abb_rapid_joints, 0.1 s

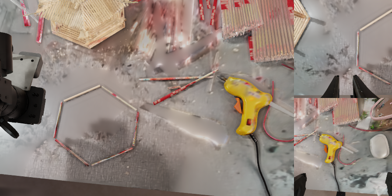R joints -14 75 90 -79 -7 -11, 273 -278 307, 45 1 -89, -2 -100 -3, 90. L joints 5 78 52 -51 1 12, 267 253 121, 24 1 -97, -11 -99 -4, 16. Camera 9 -8 867, 35 3 -94, 2 -100 -3
T_ROB_R: MoveAbsJ [-14.0,74.8,89.6,-79.2,-7.1,-10.7], vmax, fine, tool0;
T_ROB_R: g_MoveTo 89.6;
T_ROB_L: MoveAbsJ [5.1,77.5,52.1,-50.6,0.6,11.6], vmax, fine, tool0;
T_ROB_L: g_MoveTo 15.7;

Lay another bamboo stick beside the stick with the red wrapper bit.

Stop;
